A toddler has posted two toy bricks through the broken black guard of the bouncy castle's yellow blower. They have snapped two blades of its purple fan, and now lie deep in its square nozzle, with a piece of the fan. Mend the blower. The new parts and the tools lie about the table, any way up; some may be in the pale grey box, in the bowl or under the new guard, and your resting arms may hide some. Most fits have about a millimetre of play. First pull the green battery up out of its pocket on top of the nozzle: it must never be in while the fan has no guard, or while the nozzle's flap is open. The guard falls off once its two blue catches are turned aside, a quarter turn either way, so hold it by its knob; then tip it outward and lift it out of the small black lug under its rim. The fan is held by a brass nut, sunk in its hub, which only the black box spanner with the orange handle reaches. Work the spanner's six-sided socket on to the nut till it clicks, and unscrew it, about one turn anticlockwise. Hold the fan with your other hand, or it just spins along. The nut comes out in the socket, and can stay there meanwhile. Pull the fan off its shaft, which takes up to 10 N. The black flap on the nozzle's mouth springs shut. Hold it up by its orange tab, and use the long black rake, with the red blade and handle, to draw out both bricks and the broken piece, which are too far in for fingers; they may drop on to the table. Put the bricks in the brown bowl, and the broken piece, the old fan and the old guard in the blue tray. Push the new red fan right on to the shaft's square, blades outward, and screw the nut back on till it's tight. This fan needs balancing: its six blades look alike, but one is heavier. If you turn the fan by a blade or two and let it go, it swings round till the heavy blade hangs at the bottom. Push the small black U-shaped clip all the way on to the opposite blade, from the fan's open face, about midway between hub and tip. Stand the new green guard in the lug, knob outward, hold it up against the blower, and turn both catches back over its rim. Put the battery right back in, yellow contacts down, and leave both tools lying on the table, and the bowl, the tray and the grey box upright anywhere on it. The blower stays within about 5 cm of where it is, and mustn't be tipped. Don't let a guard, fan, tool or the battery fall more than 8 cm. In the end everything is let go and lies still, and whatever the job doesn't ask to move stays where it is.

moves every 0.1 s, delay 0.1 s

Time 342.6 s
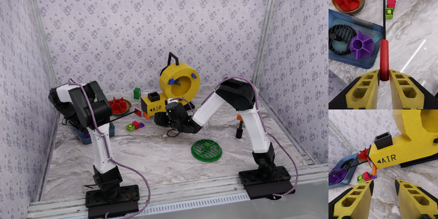C536 R496711535453533582587536535044 L416704499530589534573502431018

R530473495495504532507 L510495458497496497490
R532475495495504532505 L513503454497495496490
R532476495495504532507 L520513456498497493490
R532476494495504532500 L524519460500499492490
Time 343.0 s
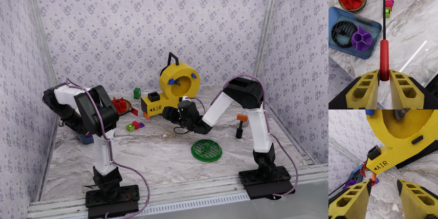C536 R506706535451525584575561525052 L416701486526589536578503437018

R532476493495503532506 L532527473503504489490
R532476493495503532500 L537531485507508488490
R533476493495503532507 L540535495510511487490
R533477493495503531505 L537535501513511488490
